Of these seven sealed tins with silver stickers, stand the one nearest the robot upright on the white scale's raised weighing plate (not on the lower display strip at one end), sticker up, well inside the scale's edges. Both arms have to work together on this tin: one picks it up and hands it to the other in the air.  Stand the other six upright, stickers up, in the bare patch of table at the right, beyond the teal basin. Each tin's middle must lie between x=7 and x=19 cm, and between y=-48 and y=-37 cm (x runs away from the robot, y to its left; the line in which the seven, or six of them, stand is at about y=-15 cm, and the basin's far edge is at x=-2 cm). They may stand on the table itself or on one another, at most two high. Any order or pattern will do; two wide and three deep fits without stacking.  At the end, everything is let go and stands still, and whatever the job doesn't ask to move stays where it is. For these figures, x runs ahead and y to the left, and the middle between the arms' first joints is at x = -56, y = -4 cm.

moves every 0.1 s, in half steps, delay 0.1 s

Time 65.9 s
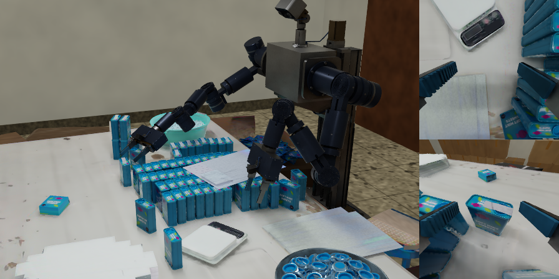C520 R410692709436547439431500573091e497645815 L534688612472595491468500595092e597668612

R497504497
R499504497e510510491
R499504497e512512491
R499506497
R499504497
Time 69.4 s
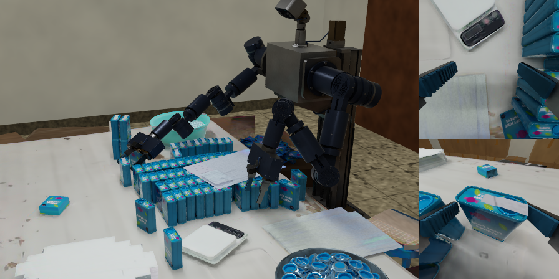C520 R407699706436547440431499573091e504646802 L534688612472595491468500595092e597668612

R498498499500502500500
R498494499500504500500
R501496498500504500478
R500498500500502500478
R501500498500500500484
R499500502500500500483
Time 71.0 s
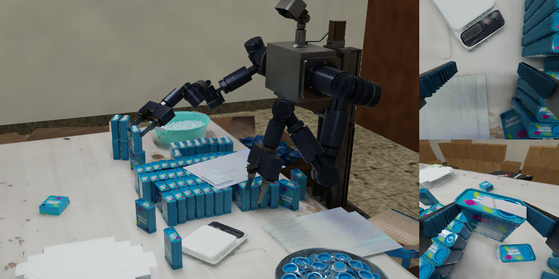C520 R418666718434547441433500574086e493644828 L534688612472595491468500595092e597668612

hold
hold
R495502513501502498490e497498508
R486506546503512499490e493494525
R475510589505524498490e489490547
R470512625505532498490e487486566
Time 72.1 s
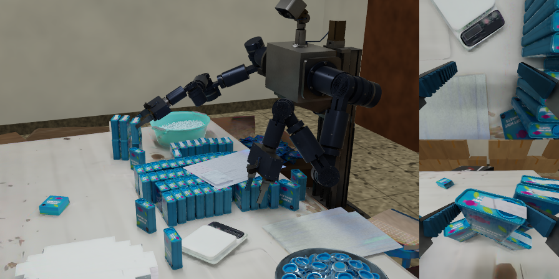C520 R411670767416549477474500596086e490639851 L534688612472595491468500595092e597668612

R499496568499516502490e502490535
R499498527499506502490e502496513
R500500506
hold
hold
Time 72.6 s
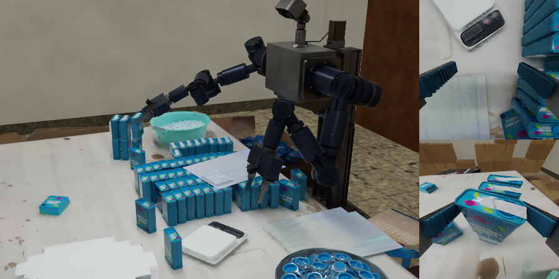C520 R410669776413547483480499598086e491638858 L534688612472595491468500595092e597668612

hold
R498504499
R496510501
R495514502
R493514502e515530495
R496512501e516536491
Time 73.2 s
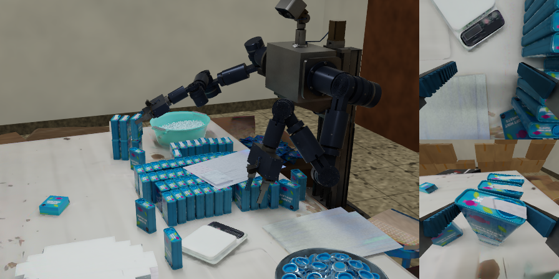C520 R409671777413547483481499598086e492639857 L534688612472595491468500595092e597668612

R503512499
R503506499500500500514
R500502500500500500505
hold
hold
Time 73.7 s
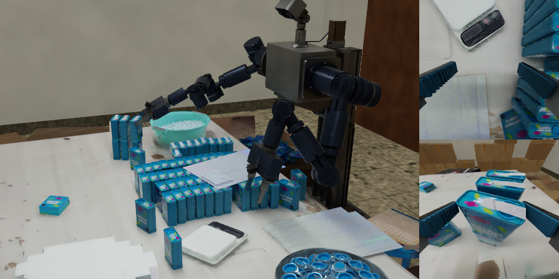C520 R409672777413547483481500598091e493642857 L534688612472595491468500595092e597668612

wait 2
R500476500
R500450500
R518438485
R537438469e496508458
R543436462e498514446
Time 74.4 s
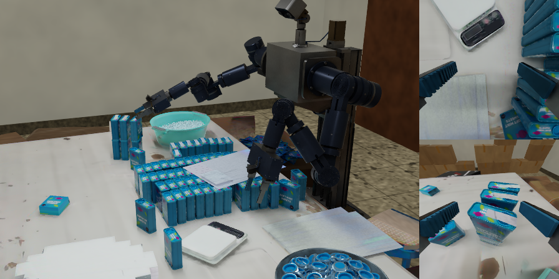C520 R413660774413546483481499598091e491640853 L534688612472595491468500595092e597668612

R546438461
R546436461
R543436462
R544436461e499502425
R544434461e504506418
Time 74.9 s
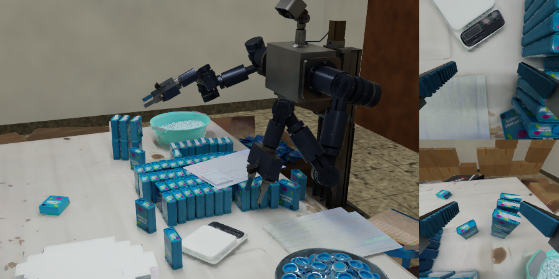C520 R425643764413546483480499598091e489639840 L534688612472595491468500595092e597668612

R527464473
R507490492
hold
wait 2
R498504499497502497500e499500496
R497512497489508490500e501502490
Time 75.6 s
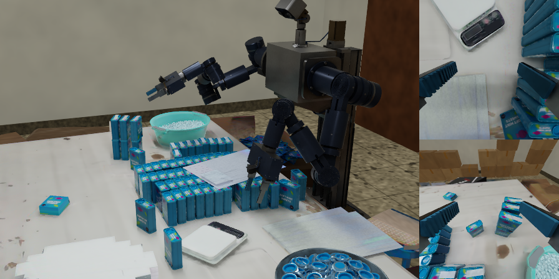C520 R428638761413547483481500598091e489639831 L534688612472595491468500595092e597668612

R494526494479514482500e504504484
R493540489470518472500e507508481
R495552485462524463500e508510477
R501564479456530457500e510510472
R510574472454534450500e511512468
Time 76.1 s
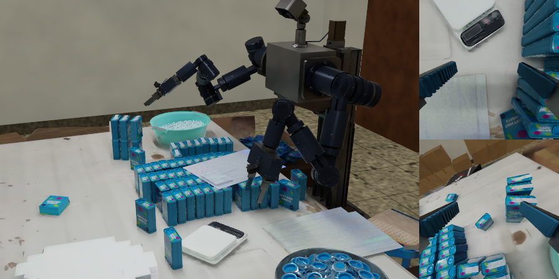C520 R426650758426565482507533594091e491641826 L534688612472595491468500595092e597668612

R522582461451536442500e515514463
R537586456452540438500e517516464
R552588449455542435500e517514464
R564582440457542431500e519514464
R575574438463540431500e520514462
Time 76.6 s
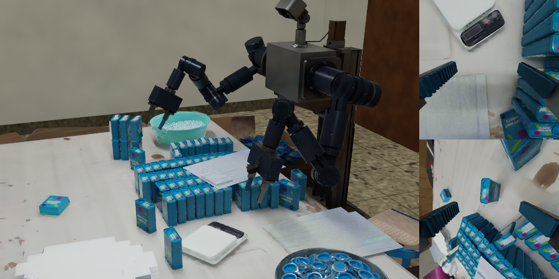C520 R437674746465588469566547559091e495645817 L534688612472595491468500595092e597668612

R583566434469538432500e521512465
R582552438474534436500e520510469
R579540445480528444500e518510473
R569530455485522452500e516510478
R551518465491516465500e511504483
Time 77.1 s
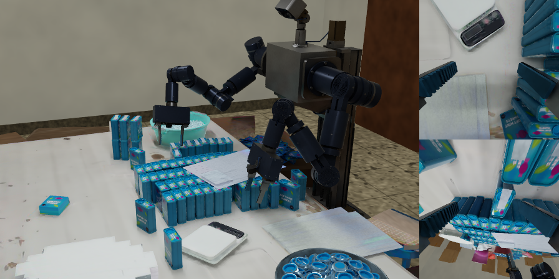C520 R458687731505588453596508526091e500648809 L534688612472595491468500595092e597668612

R532508477495510479500e506502489
R513502492498504493500e503502497
hold
hold
hold
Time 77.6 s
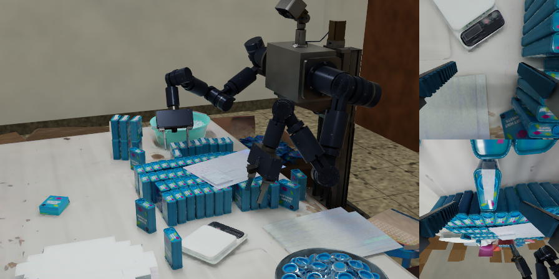C520 R462688728510587451598500521091e502649807 L534688612472595491468500595092e597668612

hold
R498512499500500500471
R498522499500500500471
R499526502500498500488
R499526502 Le510488472
R497526501 Le512484466
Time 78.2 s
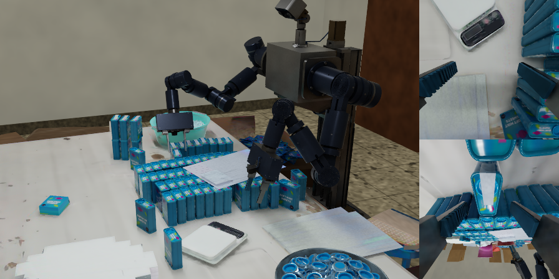C520 R462693727511586451598500522062e502650808 L534688612472596491467500595092e597668611

R497526501
R497524501
R500526500
R500516500500500500460 Le511484470
R500504500500500500460 Le510486472
